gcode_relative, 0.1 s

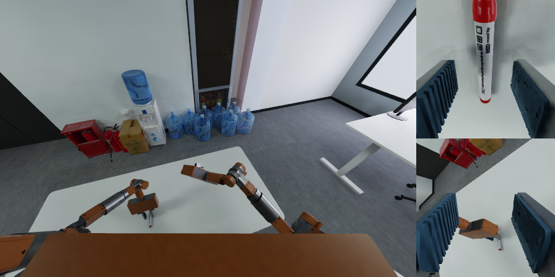R 437 110 402, 48 65 -59, 10 -71 -70, 40. L 332 397 33, -32 -10 -94, 29 -96 0, 40. Base. Camera 59 0 1025, 71 0 -70, 0 -100 0

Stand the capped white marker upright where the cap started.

T1 G91 G1 X0.0 Y0.0 Z0.0 A0.0 B0.0 C0.0 S40.1
T2 G91 G1 X-1.3 Y0.0 Z-1.7 A0.0 B0.2 C0.0 S39.8
